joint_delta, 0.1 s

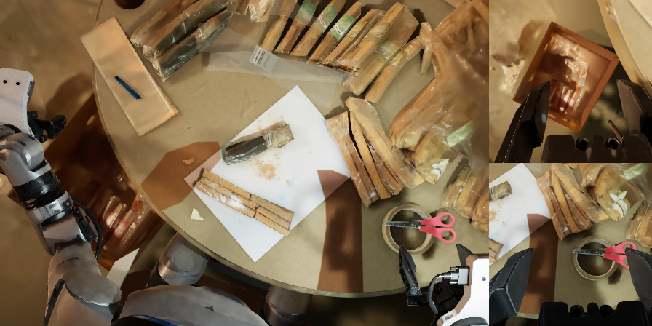R joints -1 -43 -41 -33 -7 79 85, 240 -278 192, 72 33 -61, 37 -93 -7, 84. L joints -20 38 46 8 60 65 -87, 233 415 80, 52 15 -84, 26 -96 -1, 61. Camera 148 -12 858, 17 7 -98, 36 -93 0

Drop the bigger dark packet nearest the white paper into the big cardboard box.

L460438397430505495536501
